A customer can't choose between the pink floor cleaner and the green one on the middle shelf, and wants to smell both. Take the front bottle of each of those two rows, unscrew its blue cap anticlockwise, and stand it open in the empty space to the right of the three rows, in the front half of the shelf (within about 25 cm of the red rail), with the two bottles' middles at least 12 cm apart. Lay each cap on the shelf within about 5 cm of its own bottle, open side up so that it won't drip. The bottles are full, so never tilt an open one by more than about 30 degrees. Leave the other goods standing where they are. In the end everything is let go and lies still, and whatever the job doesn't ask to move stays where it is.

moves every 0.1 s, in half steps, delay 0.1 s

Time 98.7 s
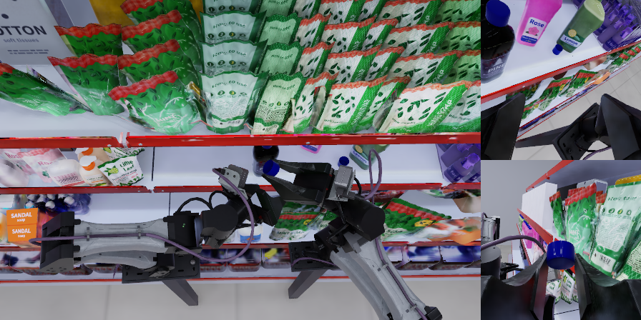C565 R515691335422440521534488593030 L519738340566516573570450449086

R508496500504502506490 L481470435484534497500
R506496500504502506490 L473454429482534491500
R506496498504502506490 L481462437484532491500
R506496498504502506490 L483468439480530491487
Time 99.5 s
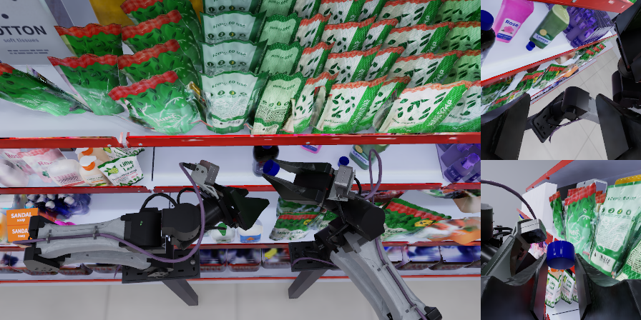C565 R515691335422440521534488593030 L509718331576511564554435447074

R506496500504502506490 L498458466474514497500
R506496500504502506490 L501442470470510495500
R506496500504502506490 L509440480474506495500
R506496500504502506490 L514448491476502497500
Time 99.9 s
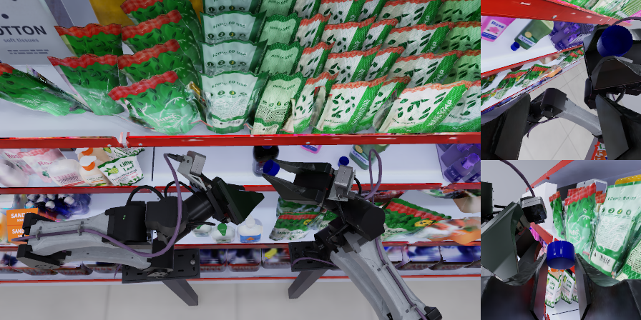C565 R515691335422440521534488593030 L507705329577510563548426453074

R506496500504502506490 L518450499480498499500
R504498500502502506490 L516472495484500501500
L529486511488496507500
R504500504 L543500524489494513500
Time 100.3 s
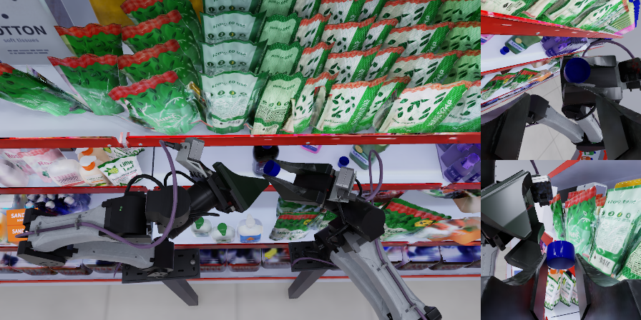C565 R515690335423439519534487593030 L509693331574511567547421461074

R504500504 L543504520491496514500
R506500506 L545524514491500516500
R506500504 L538536510491502516500
R504500504 L529532511491502514500
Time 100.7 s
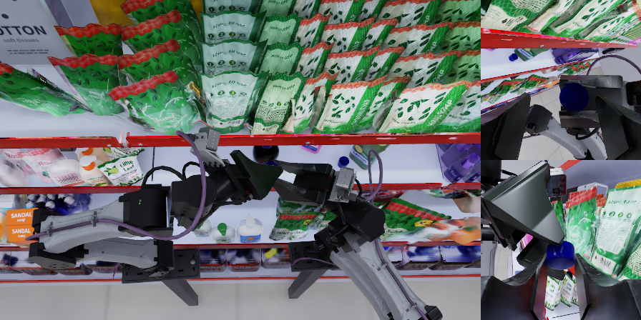C565 R515690335423439519534487593030 L515693338566518573556424467074

R504500504 L518510501492506504500
R504500506 L506496492494508498500
R504500504 L503490488494510494500
R504500502 L501488488496510494500
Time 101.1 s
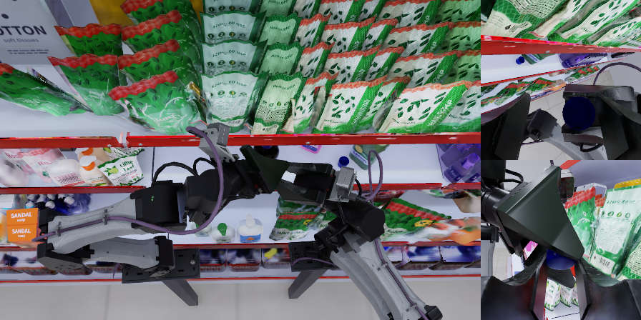C565 R516690335424439520535487593030 L517694340564519575559426469074

R504500502 L501484486496510492500
R504500502 L501480486496510490500
R504500502 L499476486496510490500
R504500502 L497474486497510488500
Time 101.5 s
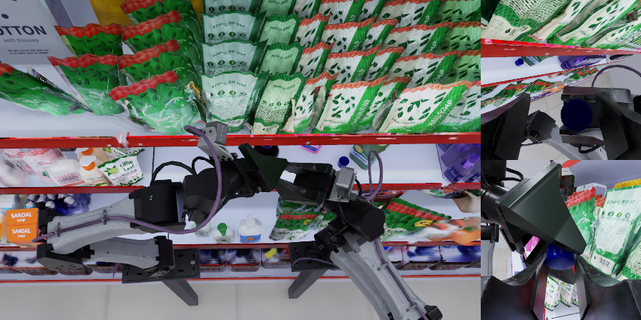C565 R516690335424439520535487593030 L517693340563519575559425469074

L499480486496510490500
L501486486496510492500
R504500502 L503490486496510492500
R504500502 L503490486496510492500
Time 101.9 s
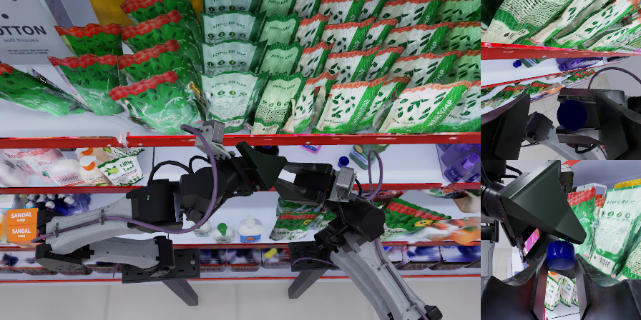C565 R516690335424439520535487593030 L516691341563517576558424469074

R504500502 L503490486496510492500
R504500504 L505490484496510492500
R502500504 L505490484496512492500
L505490484496512492500
L505492482496512492500
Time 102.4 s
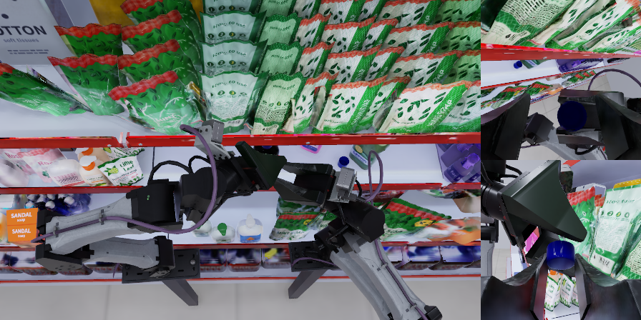C565 R516690335424438521535488593030 L516691341563517576558424469074

L507492482496512494500
L507492482496512494500
L507492482494512494500
L507492482494512494500
L507492482494512494500
L509498482496512496500
L509500482496512496500
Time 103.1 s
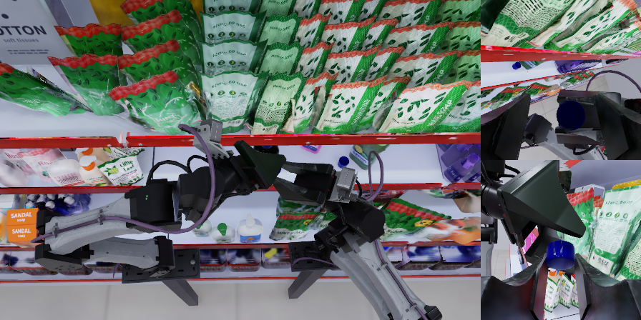C565 R516690335425438521536487593030 L516690341563516576557424469074

L509500482496512496500
L509500482496512496500
L509500482496512496500
L509500482496512496500
L509500482496512496500
L507500484496512496500
L507500488496510498500
L506502492498506498500
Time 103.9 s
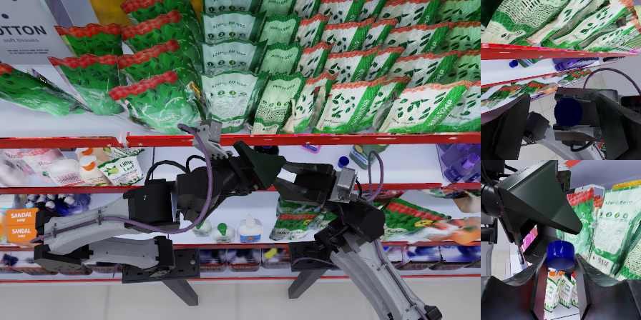C565 R516690335425438521536487593030 L516690340565516574555423469074

L506504496
L504504496
L504504496
L504504498
L504504498
L504504498
L512510493498504502480
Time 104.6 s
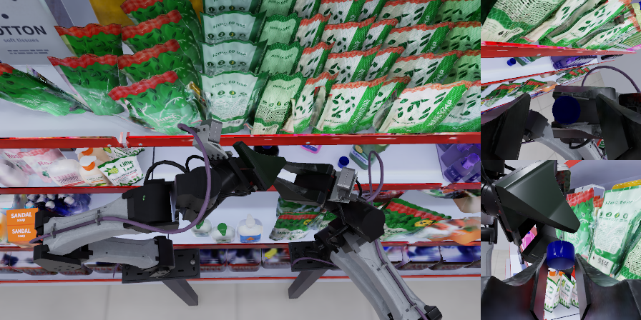C565 R516690335425438521536487593030 L516689339566516574554422468074

L518514491498504504479
L523518489498504506487
L522516491498504506500
L518514491498504506500
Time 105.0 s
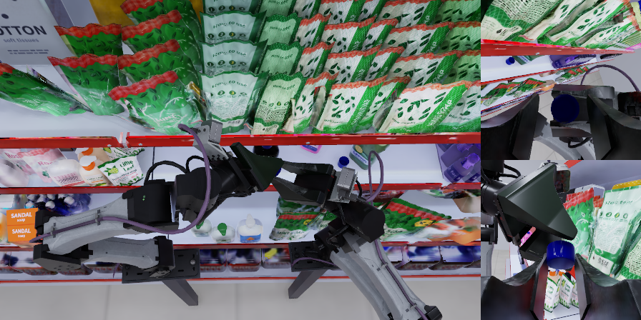C565 R516690335425438521536487593030 L517689338567516573553422468054

L514510495
L512508495
L500498498500502500500
L492488498500500498500
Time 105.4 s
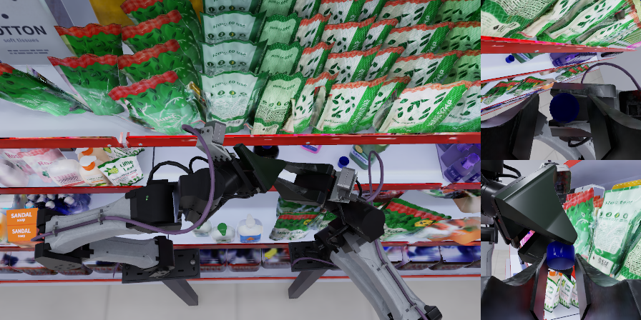C565 R516690335425438521536487593030 L518690338567517572554422468054

L494492498
L498496500
hold
hold
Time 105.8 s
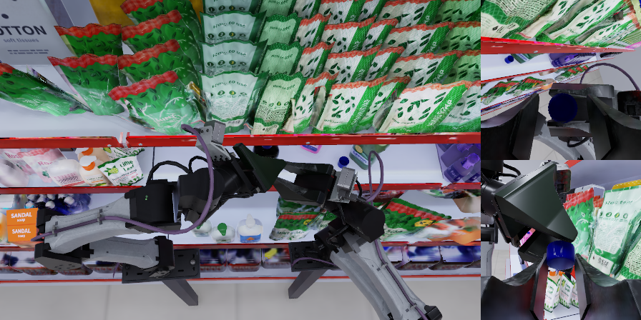C565 R516690335425438521536487593030 L518690338567517572554422468054

hold
L500500498500500502460
L500500498500500502460
L500502500500500502462
L500502498500500502471
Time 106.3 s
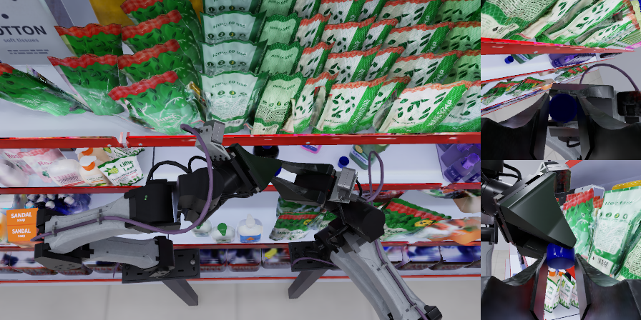C565 R516690335425437520536487593030 L517689338567516573554422468030

L500502498500500502471
L500502498500500502471
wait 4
R500500498500498500524
R500500498500498500524
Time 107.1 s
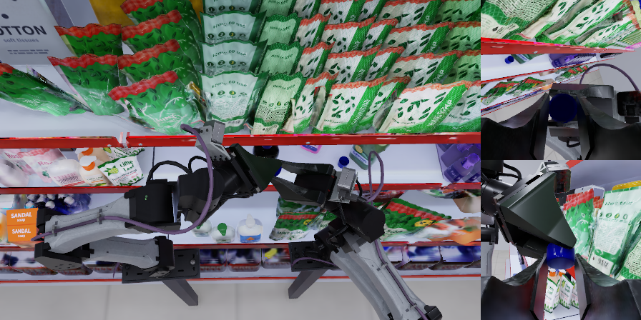C565 R516690335425437520536487593030 L517689338567516573554422468030

R505492486508496502521
R511486475514494507500 L500504502
R522494469523498511500 L496508506500496502490
R528504465531502512500 L492514510500494504490
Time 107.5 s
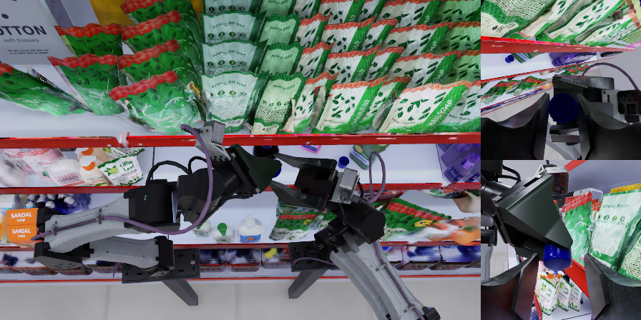C565 R517690335426435520537486592053 L517689338567517572554422468030

R530516469532508510500 L480486505502494498490
R530516465534510506500 L470456499506494490490
R520504459530504503500 L470452497507496488490
R512502469522500501500 L459482518508486492490
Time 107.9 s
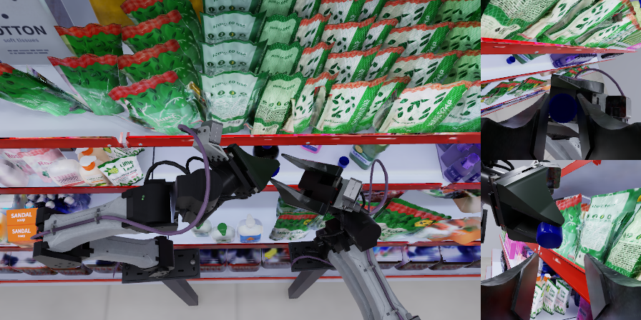C565 R521694337431431520546480587053 L516687337566516573553422468030

R505502472516498499500 L452522542510476500490
R505508480510500498500 L451554558514470509490
R501510486506500496500 L470548549512476509490
R499508484506498496500 L482552543512478507490
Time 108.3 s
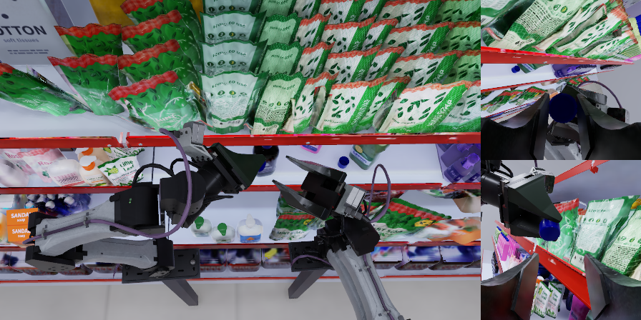C565 R523695335432429518548476584053 L508689341560513579555422470030

R499506484506498496500 L490556540512478505490
R499508484504498496500 L492572544512476507490
R499506484506498496500 L498574542514476507490
R499504486504498496500 L504570538514478505490
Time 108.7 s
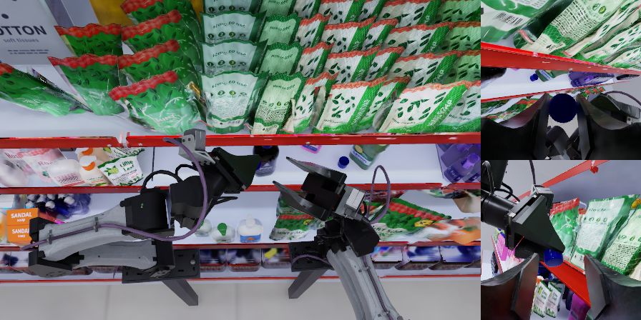C565 R523695334433428517548475584053 L507702346551513585563427474030

R498506490 L510572535514478503490
R496506490 L507548528512482501490
R496504490 L511548525512484501490
R497504488502496496500 L517554521512486503490
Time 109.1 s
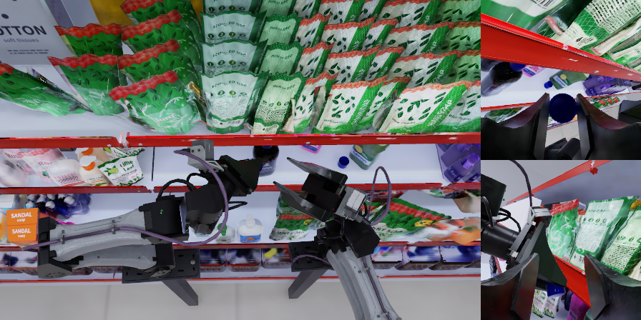C565 R523695335433428518549475584053 L509711349544511589567430475030

R499504488 L525578521510486508490
R497504488502496496500 L523570517507488510490
R497504488502496496500 L523568515508490508490
R497504488504496496500 L521570517508490508490
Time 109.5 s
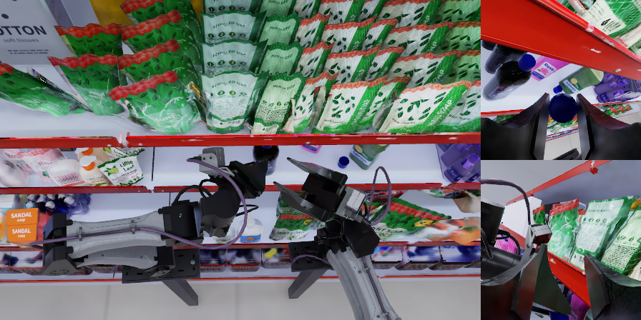C565 R523695335433428518549475584053 L513722352538510592572434477030

R497504488504496496500 L521580519507488510490
R496504490502496496500 L517568515508490508490
R496506492 L515568517505490510490
R494508494 L513568519505490510490
